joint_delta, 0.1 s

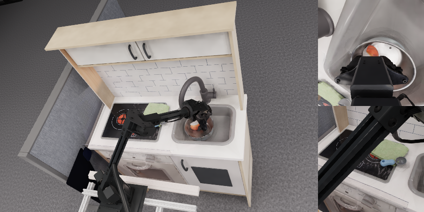R joints -39 49 -13 23 63 -1, 353 -211 -30, 10 36 -93, -75 -58 -31, 39. Camera -183 -507 896, 51 41 -76, 25 -91 -32

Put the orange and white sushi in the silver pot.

R479466479481558506507
